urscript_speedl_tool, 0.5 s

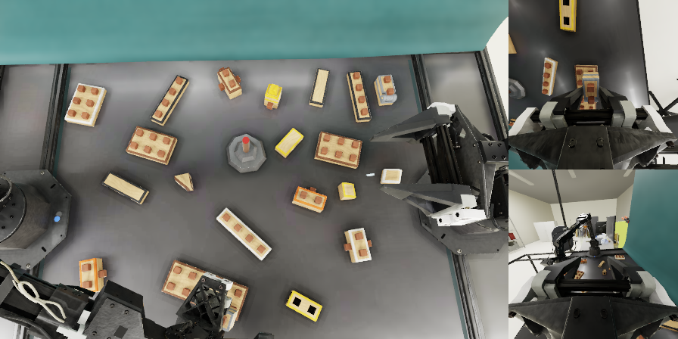R 174 388 132, -99 -12 -2, -3 7 100, 61. L -62 627 -73, 19 98 11, -31 17 -94, 31. Camera 704, 1 96 29, 100 -1 0

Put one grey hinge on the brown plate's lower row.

speedl(in_tool([0.000, 0.000, 0.000, 0.00, 0.00, 0.00]), a=5) # right
rq_move(0) # right
speedl(in_tool([-0.002, -0.003, 0.022, 0.00, 0.00, 0.00]), a=5) # left
rq_move(255) # left
